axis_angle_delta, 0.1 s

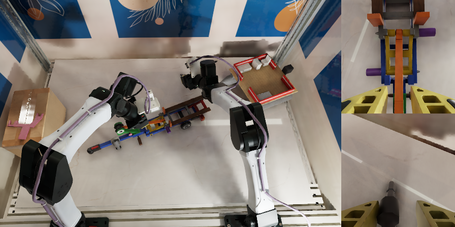R 632 -106 40, 72 42 -54, 51 -86 1, 36. L 362 79 130, 16 -41 -90, -93 -37 0, 22. Camera -37 -10 905, 48 -1 -88, -2 -100 0

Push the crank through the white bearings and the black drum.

right position: -0.4 0.8 -0.6; rotation: 0.01 0.97 0.25 2.0; gripper: 3.7
left position: 0.0 0.0 0.0; gripper: 2.2
